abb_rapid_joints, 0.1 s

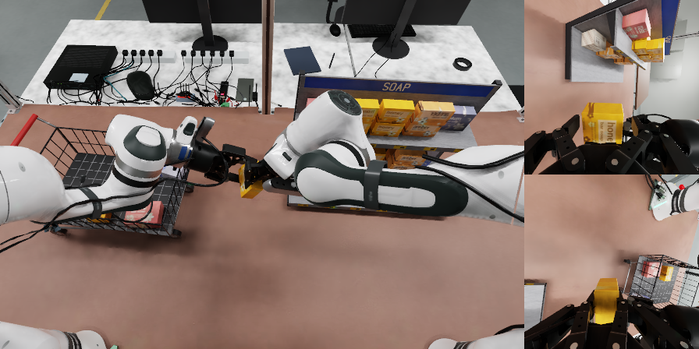R joints 0 12 52 -111 14 141 -148, 400 38 322, -1 50 -87, -17 85 49, 34. L joints -9 0 -27 -127 -83 136 24, 442 54 320, 2 -87 -50, 1 -50 87, 89. Camera -6 10 1011, 54 1 -84, 2 -100 0
T_ROB_R: MoveAbsJ [0.4,11.9,52.4,-110.5,13.5,141.1,-148.2], vmax, fine, tool0;
T_ROB_R: g_MoveTo 34.1;
T_ROB_L: MoveAbsJ [-9.2,0.4,-27.2,-127.4,-82.8,135.7,23.6], vmax, fine, tool0;
T_ROB_L: g_MoveTo 89.2;

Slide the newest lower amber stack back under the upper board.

T_ROB_R: MoveAbsJ [-3.6,8.2,53.4,-115.2,17.6,141.4,-149.5], vmax, fine, tool0;
T_ROB_R: g_MoveTo 0.0;
T_ROB_L: MoveAbsJ [-7.3,-4.3,-24.9,-130.0,-80.4,130.6,22.0], vmax, fine, tool0;
